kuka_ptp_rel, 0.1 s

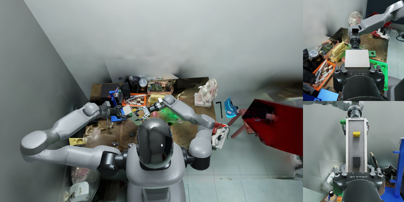R joints -21 68 -40 63 48 15 -71, 397 129 239, -34 94 -7, 94 34 0, 65. L joints 87 20 -29 -120 -73 9 32, 388 156 334, 25 -71 -66, -94 -34 0, 65. Camera -193 9 1502, 49 -1 -87, -6 -100 -2

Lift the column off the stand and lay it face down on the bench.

R: PTP_REL {A1 0.00, A2 0.00, A3 0.05, A4 0.02, A5 0.01, A6 0.00, A7 -0.01}
R: GRIP(24.1)
L: PTP_REL {A1 0.01, A2 0.05, A3 0.07, A4 -0.01, A5 -0.04, A6 -0.06, A7 -0.02}
L: GRIP(92.0)
